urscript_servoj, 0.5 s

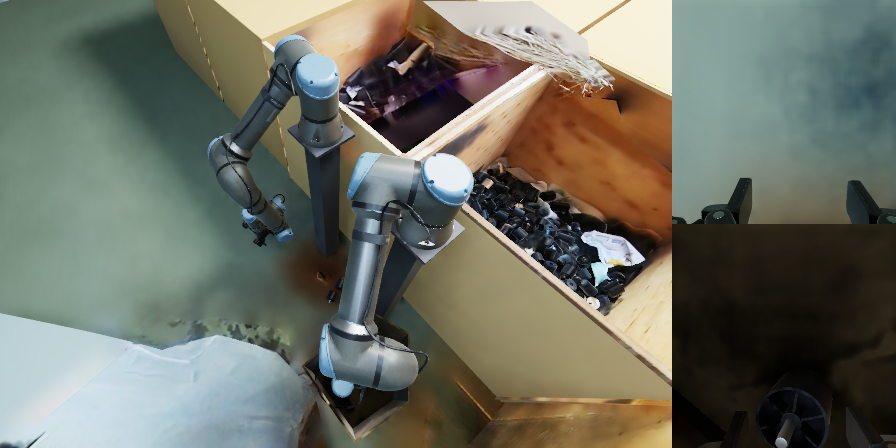R joints 129 -212 -66 -9 91 -89, -335 -334 197, 24 14 -96, -76 -59 -27, 64. L joints 78 -222 -62 8 90 62, -254 425 156, 12 1 -99, 96 27 11, 64. Camera -449 -400 1674, 31 38 -87, 78 -63 0
servoj([2.2435, -3.7011, -1.1504, -0.1507, 1.5884, -1.5594]) # right
rq_move(67) # right
servoj([1.3609, -3.8739, -1.0839, 0.1374, 1.5682, 1.0841]) # left
rq_move(67) # left

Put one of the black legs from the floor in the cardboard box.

servoj([2.2321, -3.5251, -1.3926, -0.0854, 1.5878, -1.5578]) # right
rq_move(34) # right
rq_move(68) # left
